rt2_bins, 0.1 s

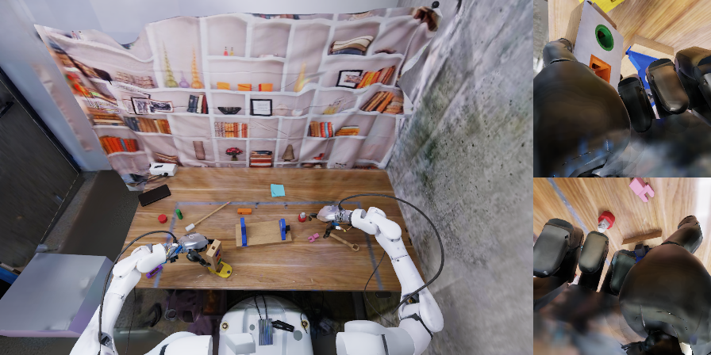R 513 -242 187, -17 30 -94, -87 -50 0, 90, tips 31 -116 241, 31 -225 240, 36 -146 143, 59 -145 137, 72 -151 119. L 395 243 156, -22 -42 -88, 91 -41 -3, 65, tips -50 138 227, -54 222 224, -21 159 126, 2 160 127, 18 171 111. Camera -65 37 1289, 62 -3 -78, -2 -100 2

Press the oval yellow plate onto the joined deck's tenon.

0 128 128 128 128 128 128 6 128 128 128 128 128 128 128 128 128 128 128 128 128 128 128 128 129 121 128 128 127 192 128 128 128 128 128 128 128 128 128 128 128 128 128 128 128
